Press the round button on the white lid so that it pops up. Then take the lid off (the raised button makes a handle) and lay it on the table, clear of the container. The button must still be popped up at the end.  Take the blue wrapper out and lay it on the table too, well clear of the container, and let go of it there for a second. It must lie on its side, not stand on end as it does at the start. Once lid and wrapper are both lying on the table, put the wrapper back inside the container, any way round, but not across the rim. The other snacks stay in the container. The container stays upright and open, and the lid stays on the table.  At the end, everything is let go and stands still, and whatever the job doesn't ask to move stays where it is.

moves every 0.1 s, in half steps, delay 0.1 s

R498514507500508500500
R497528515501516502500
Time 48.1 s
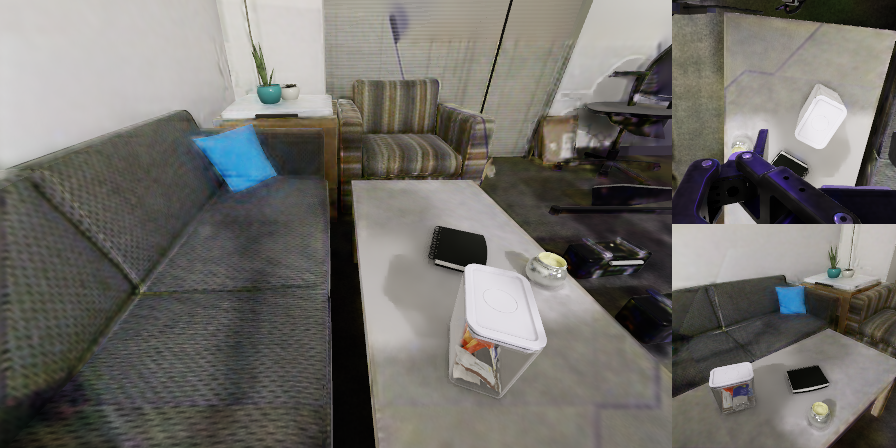C533 R577473275509599506401510493087e633381173

R494554528501532502484
R494576541501542502484
R495566532500534503487
R491574535500538503500
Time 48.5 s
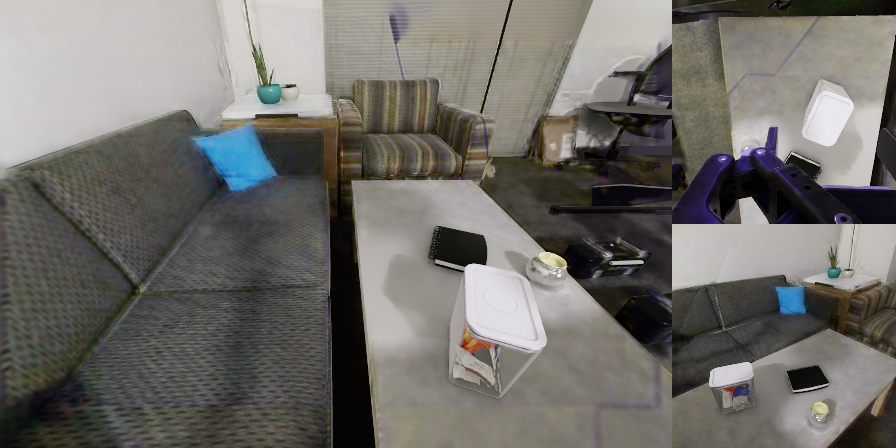C533 R576479279510599506401509506073e630380177

R489576539501544504500
R491562530501536504500
R492570532501540504487
R490576536501544504487
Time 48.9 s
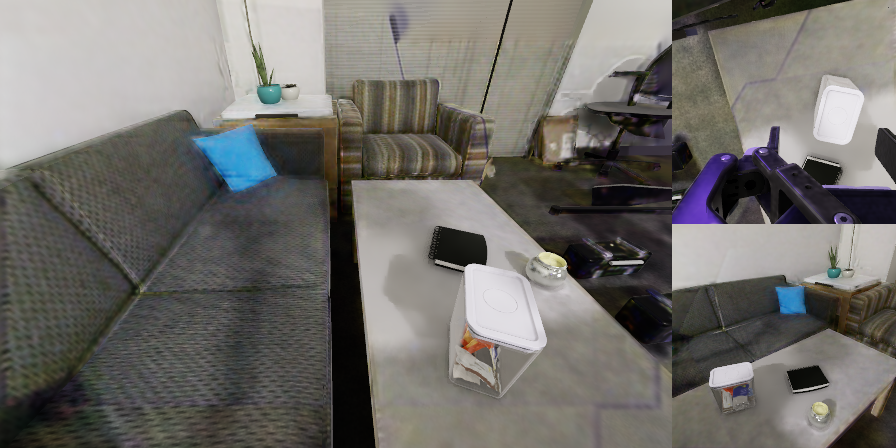C533 R575489284510599504403508524071e625377186

R492560529502536503489
R492568532501538502500
R492574539501544502500
R494558535503536500500
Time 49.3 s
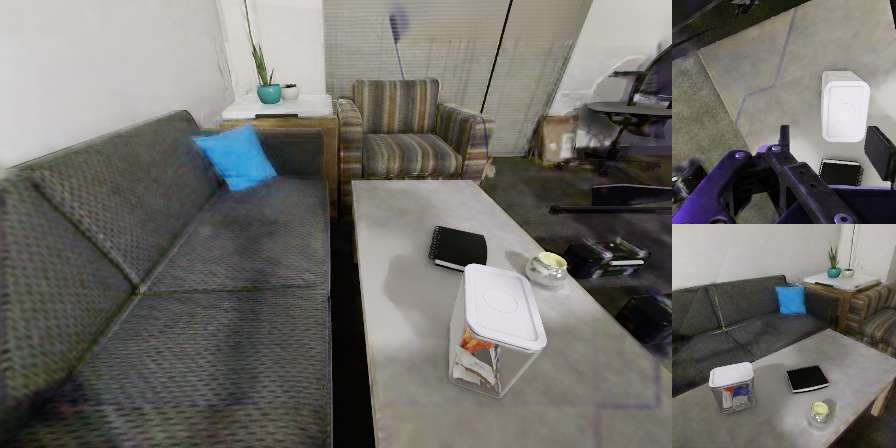C533 R574498288508600503410506543059e621375196

R491566540501538502487
R488570547501542502487
R488556540501534502489
R488566543500536503500
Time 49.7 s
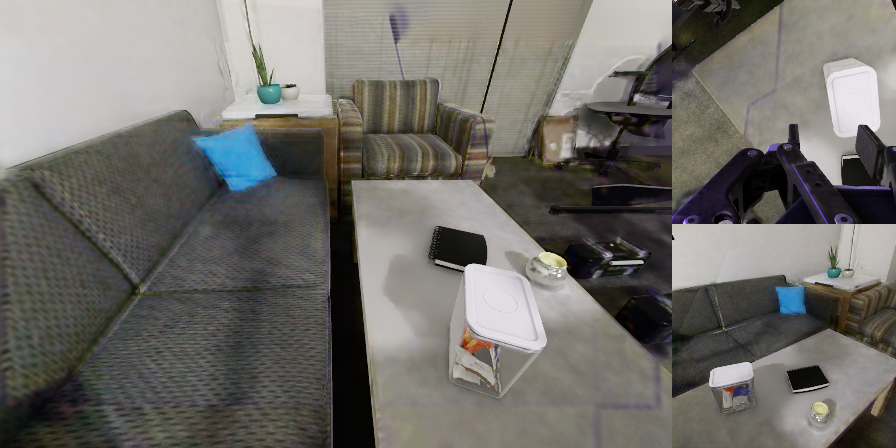C533 R574507292508600502420505559047e619375207

R486574547500542503500
R488560540501534502500
R484568541501538504488
R483574544501542504488
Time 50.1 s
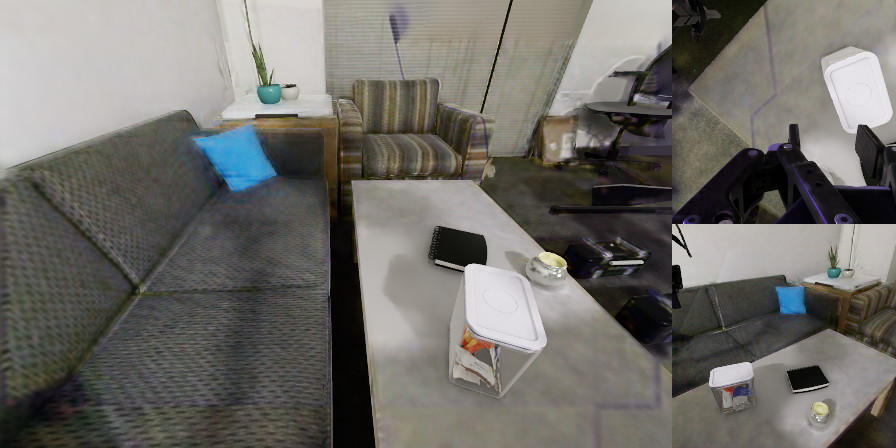C533 R573517297508600501432505573046e619377221

R485560537502534503490
R486568541501538504500
R488574547501544504500
R492560542501536502500
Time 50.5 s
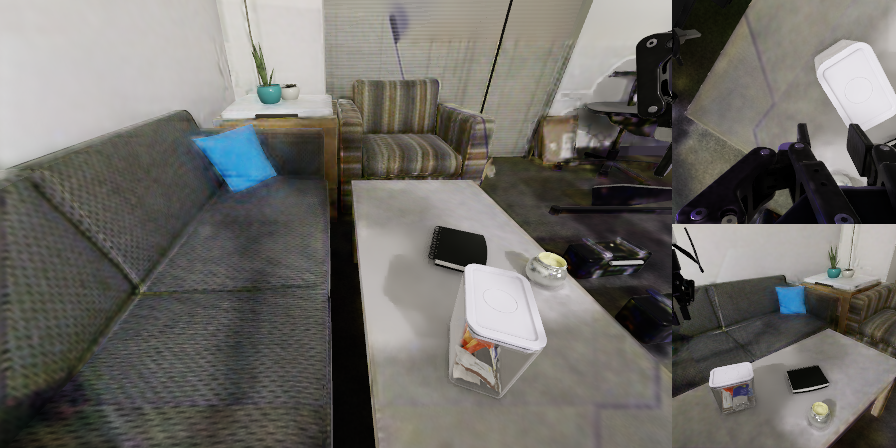C533 R571526302506600500447503584034e620380234

R489570544500538503487
R484576545502542503487
R487562538502534503489
R488570540502538503500
